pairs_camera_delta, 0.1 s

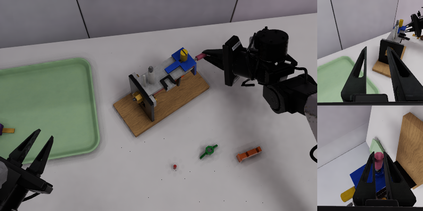R 116 -121 917, -77 -29 57, 16 77 62, 11. L -209 63 679, 46 -83 32, 89 43 -17, 25. Camera 912, 0 -36 -93

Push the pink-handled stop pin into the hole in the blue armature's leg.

R: position x=-4 y=+4 z=+0 rotation rx=-0.6 ry=-0.2 rz=+0.0 grip=-11 | L: position x=+0 y=+0 z=+0 grip=+1
